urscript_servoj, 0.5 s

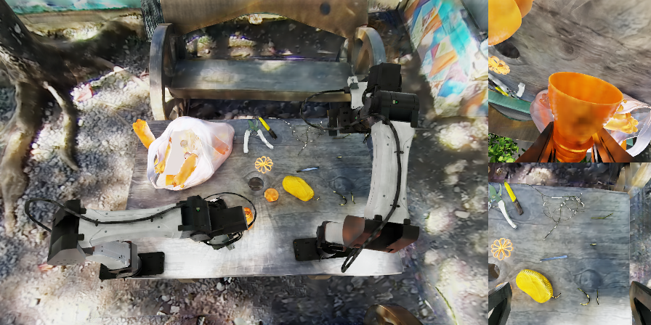R joints -13 76 97 -83 -5 -12, 274 -361 309, 48 -2 -88, -2 -100 2, 98. L joints -84 88 69 -64 -33 78, 121 33 149, 56 -5 -83, -26 94 -23, 30. Camera -156 -42 937, 47 -3 -88, -9 -100 -1
servoj([-0.2350, 1.3274, 1.7013, -1.4472, -0.0878, -0.2031]) # right
rq_move(0) # right
servoj([-1.4695, 1.5312, 1.2036, -1.1207, -0.5842, 1.3683]) # left
rq_move(176) # left

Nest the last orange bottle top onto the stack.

servoj([-1.7170, 1.8860, 1.5270, -1.3145, -1.3182, 1.2176]) # left
rq_move(212) # left
